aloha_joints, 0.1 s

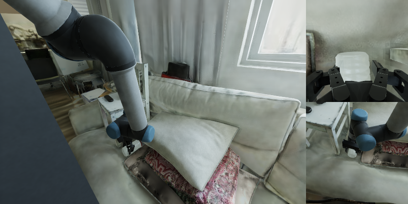R joints -166 46 33 -164 -78 209, 378 288 36, -15 18 -97, 28 95 13, 55. Camera 47 -237 661, 69 57 -45, 60 -79 -8
[-2.895, 0.808, 0.581, -2.857, -1.360, 3.653, 0.64]

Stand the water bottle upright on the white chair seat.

[-2.894, 0.727, 0.675, -2.751, -1.387, 3.532, 0.17]
